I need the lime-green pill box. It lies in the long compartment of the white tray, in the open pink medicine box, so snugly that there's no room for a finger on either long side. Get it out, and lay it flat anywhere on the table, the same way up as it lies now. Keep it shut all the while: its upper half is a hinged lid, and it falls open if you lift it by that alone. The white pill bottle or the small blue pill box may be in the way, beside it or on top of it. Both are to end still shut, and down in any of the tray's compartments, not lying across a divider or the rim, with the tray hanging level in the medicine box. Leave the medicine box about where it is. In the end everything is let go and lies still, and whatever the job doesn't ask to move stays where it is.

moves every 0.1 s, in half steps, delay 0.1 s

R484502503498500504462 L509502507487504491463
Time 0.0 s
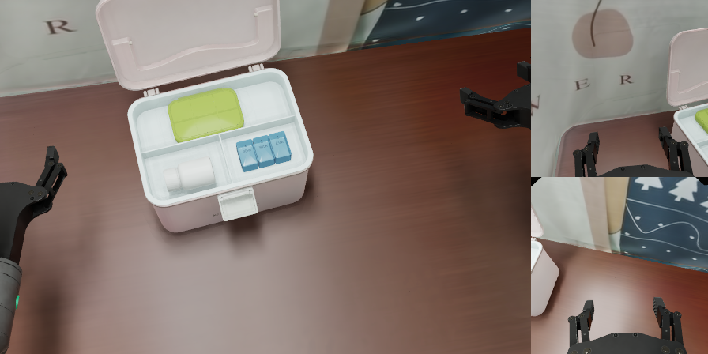C567 R572671351464556574590501543073e590665229 L435672330495523597600499505072e448667187

R467504507497502508462 L519504514476508480463
R445508512497502512475 L518486522478508480475
R433510515495504516493 L514488519479506484493
R439508513495502516500 L513488517485504487500
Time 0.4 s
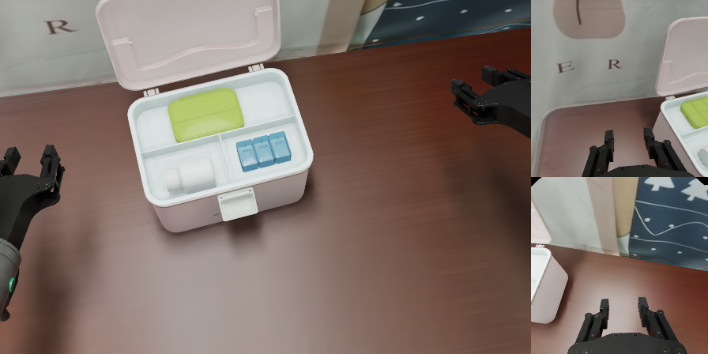C567 R564672353461555574591508541036e585666231 L438674331504540591599487501036e447669195

R437506515495502516500 L511492515487504487500
R435510515493504515500 L513498515483506487500e486504553
R424510516495502518500 L513496515483506485500e483502557
R426508516495502516500 L509496517483504487500
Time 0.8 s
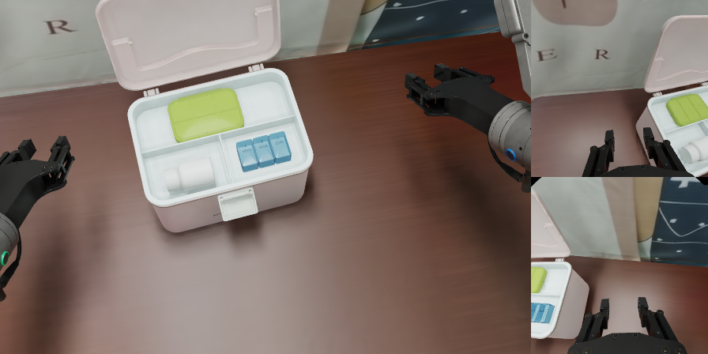C567 R551674356457554572590520539036e574668234 L442674334513551585597476499036e445670206

R426510516493504515500 L509498515481504486500
R426508516495504518500 L513496515481504484500
R427510514495502518500e459496507 L505504512479506490500e399466536
R427510512495502518500e469496508 L507506513479506490500e412464541
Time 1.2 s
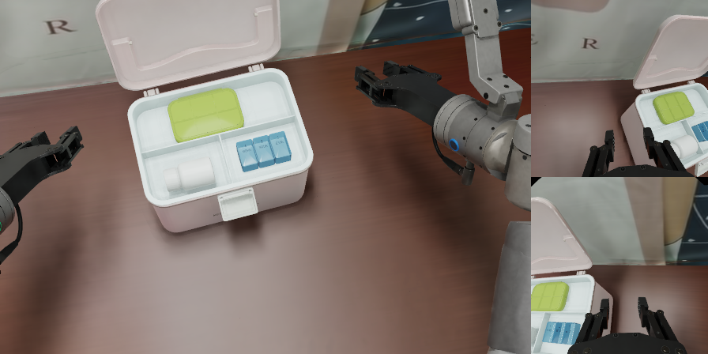C567 R536676359453552571588532535036e562668237 L446674336523560577593464500036e436668215

R429512510493502515500 L503504514481506490500
R425512506493502515500 L514506519489504493500
R425510504495502516500 L524506524e478484526
R432512502495500514500 L534508521496502498500e472482520
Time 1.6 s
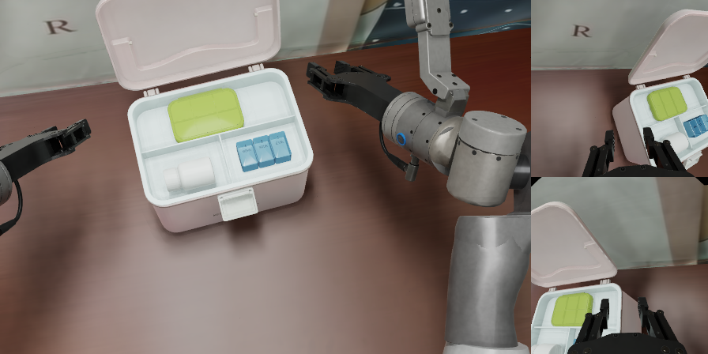C567 R522679361448549570584544531036e555667238 L449675339530566569591458501036e426663223

R442516497494490502500 L536518523
R446514496497480494500 L552520532502502502500
R450510498499478492500e551500540 L562522533e498492526
R472508500498486494500e548502530 L539514519e481484516
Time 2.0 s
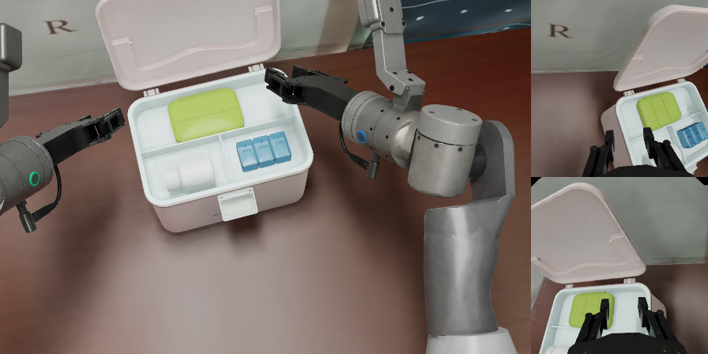C567 R509681361442551564581546537036e556667241 L458679344530567568591458500036e425661227

R478512496499486492500 L527514516
R468510493498486494500 L530516521
R466508493498486496500 L539514519
R472506496498488496500e534494529 L529510514e493492515
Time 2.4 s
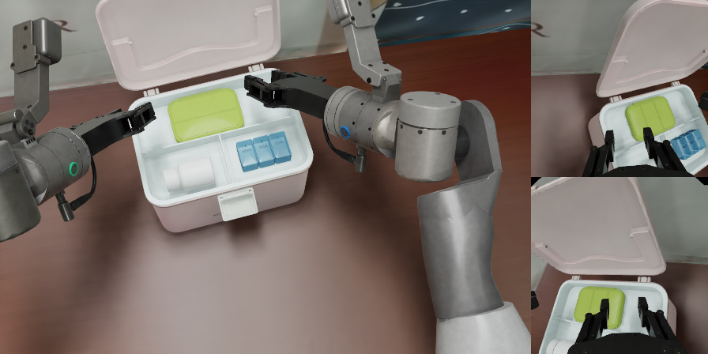C567 R503683360438554557578544544036e563666246 L465682348530567568591459500036e424660231

R480506498498490496500e538494529 L523508512e487488513
R490506499500492494500 L511508511502500502500
R488504497500494496500 L511506509
R486504497498494498500 L511504507
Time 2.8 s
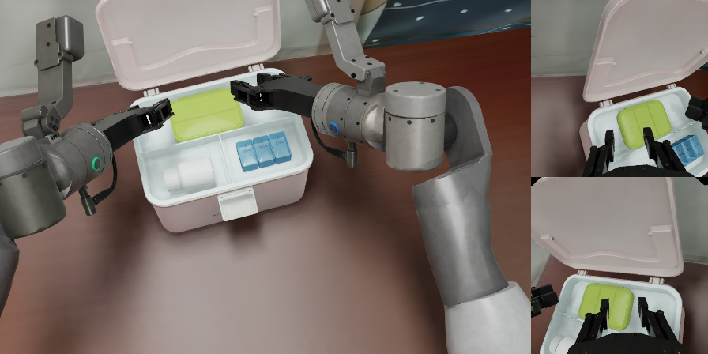C567 R499684359436556552576542549036e568665251 L469684350530566568591459500036e424659233

R486504497498494498500e524494520 L513502507
R488502497500494498500e528492520 L511502507
R492506499500494494500 L511504507
R490504497 L511502507
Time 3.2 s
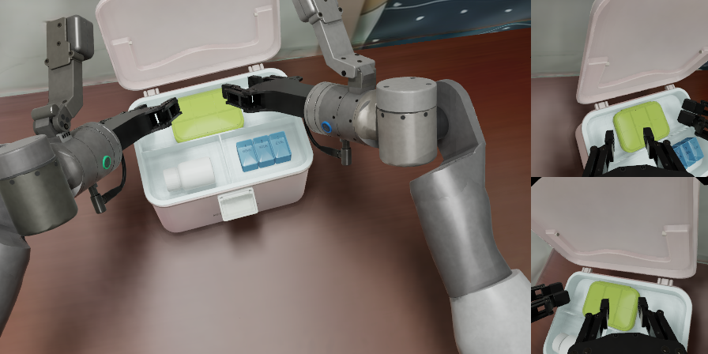C567 R497685358434557549575541552036e571664254 L472685351530566568591459500036e425659234

R494500500 L508500505e494494505
Re511496507 L502498504e492494503
Re513496507 L494500502
R504502500
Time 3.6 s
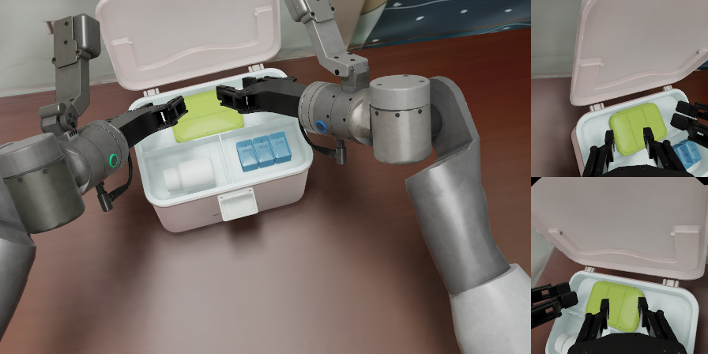C567 R495685358434558548575541552036e572664255 L473685352531566568591458499036e425658235

hold
hold
hold
hold
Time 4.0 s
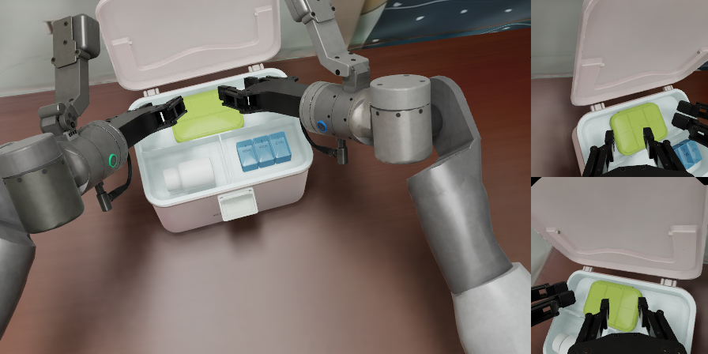C567 R496685358435558548575541553036e573664255 L473686352531566568591458499036e425658235

R500506500 L502504502
R500512500 L502510504
R500516498 L506512504
R500512498e520496506 L506508502
R500512498e523494508 L508506503
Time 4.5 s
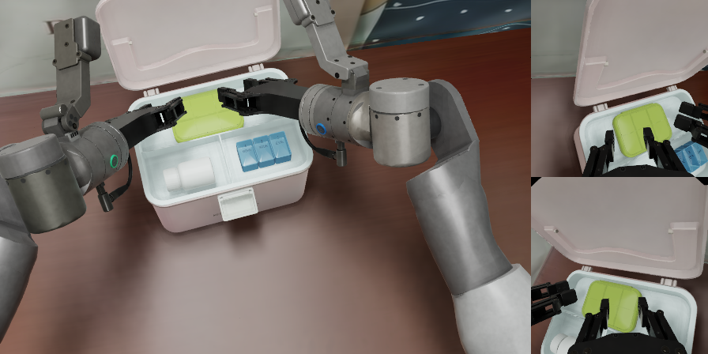C567 R495687358434558548575541552036e573664255 L473687353530566569591459500036e425658235

R504514500 L508508505
R502514500 L508512505
R500510500 L506508502
R500512498 L506508502
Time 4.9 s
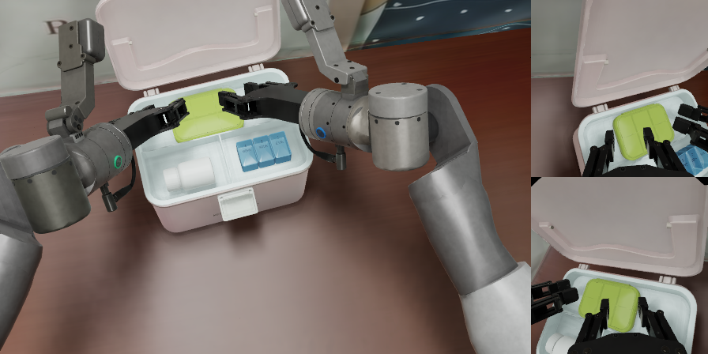C567 R496689358434558549575541553036e576663256 L473689353530566569591459500036e425658236

R500514498 L508508503
R502518498e516496503 L508510503500500500500
R502512500e516496505 L508508503
R502512500 L508508503
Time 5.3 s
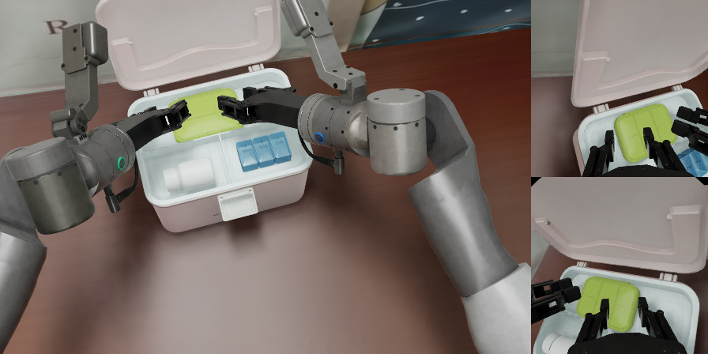C567 R495691358434558548574541553036e578663256 L473691354530566569591459500036e425659236

R498508500 L508510503
R500510500 L510510501
R500508500 L510508501
R500510500 L510508501
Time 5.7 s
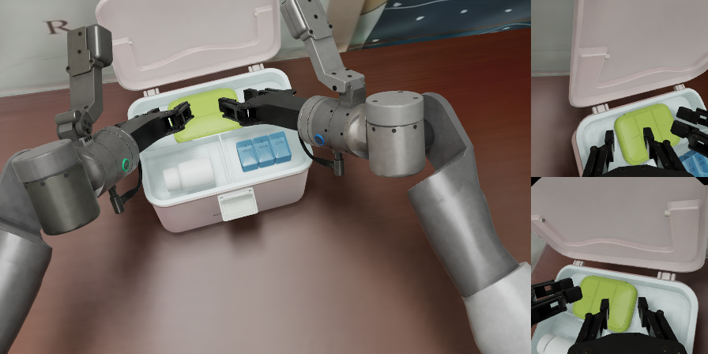C567 R495693358434558549575541553036e578663256 L474693354530566569591459500036e426659236

R498514500 L510508501
R498512498 L510506501
R500510498e512496505 L508506501
R500512500e514496505 L504508500
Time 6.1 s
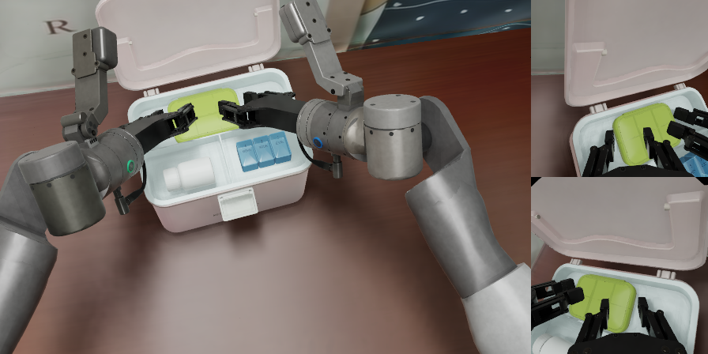C567 R495694358434558548575541553036e578663256 L475694354530566569591459500036e426659236

R504514502 L504510498
R500500500 L500500500
R500500500500500500500 L500500500
hold
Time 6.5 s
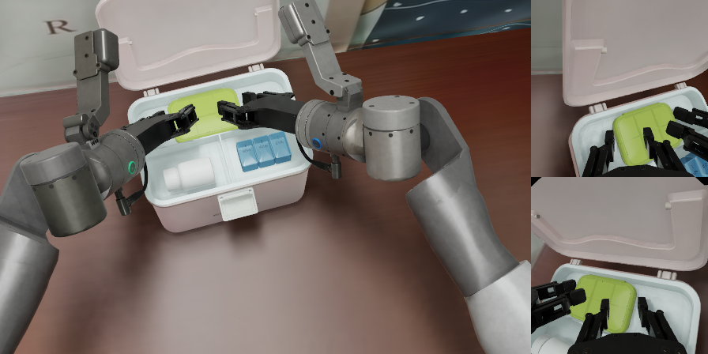C567 R495695358434557549575541553035e580662257 L475695354530566569591459500036e427659236

hold
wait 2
R496502496 L504498500
R489502491 L508498499
R481498488 L518494499
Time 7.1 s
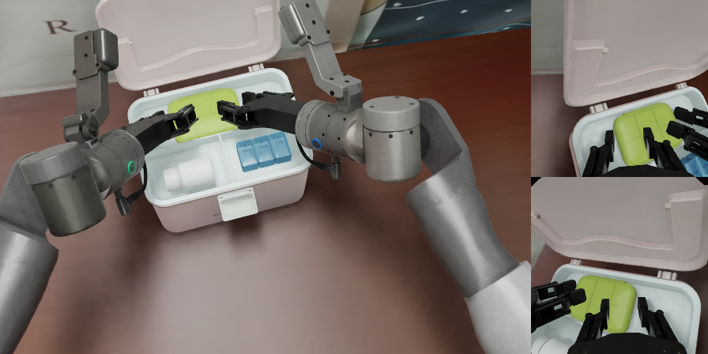C567 R494695358434557549575541553035e579662256 L475695355530566569591459500036e427659236

R477494486 L528492500
R485492491 L524490500
R485490493 L522488500
R485480493 L520478500
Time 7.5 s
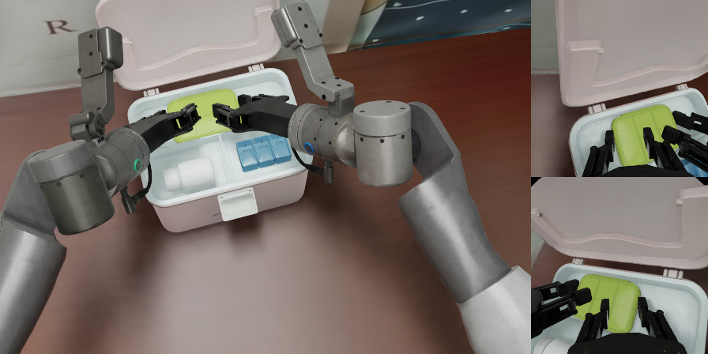C567 R493695357436558550576539552036e578663256 L476695355528567569592461502036e428659237

R485470493 L522468500
R484460495 L522458500
R484456495 L522454500
R484454495e503494510 L522454500
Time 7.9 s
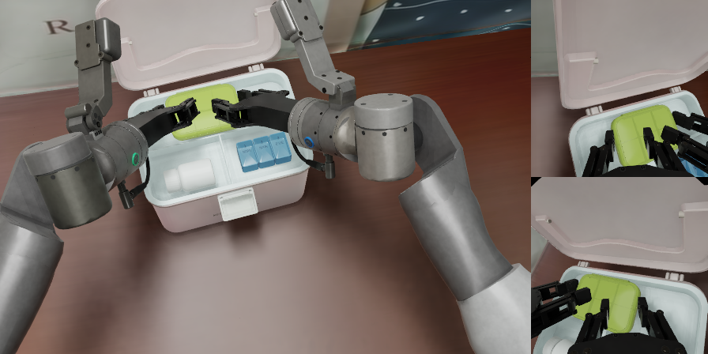C567 R493690357436559550576539552036e578663256 L476690355527568568592461502036e428659238

R486456495e507494513 L522454500
R487464493 L522464500
R485470493 L520470500
R485480493 L520480498
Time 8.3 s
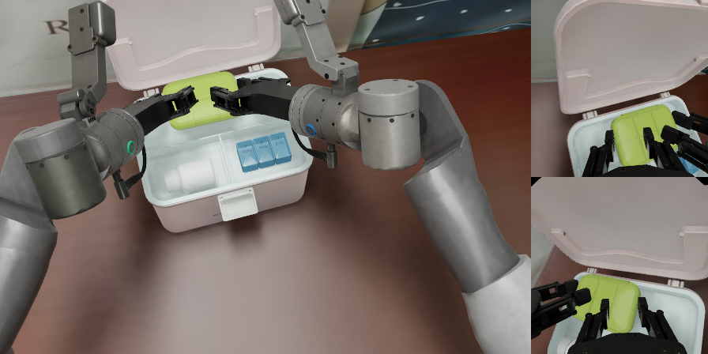C567 R493684357436558550576539552036e578662258 L476684355528567569592461502036e429659239

R485488493 L520488500
R485492491 L522492498
R485492491 L522492498
R485492493 L520492498
R485492491 L520492498
R485492491 L520492498
R485492493 L520492498
R490492475 L526492480
R493492457 L531494464
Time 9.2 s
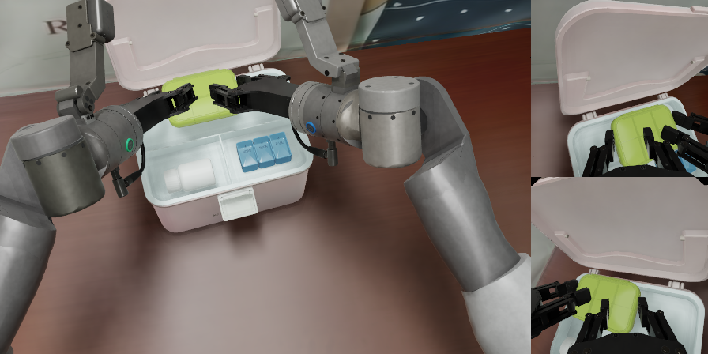C567 R493683357436558550576539552036e578662257 L476682355527567569592461502036e429659239

R499496438 L537498443
R502496424 L538496429
R500496432e533506459 L535496439
R502496432e537502461 L537498439
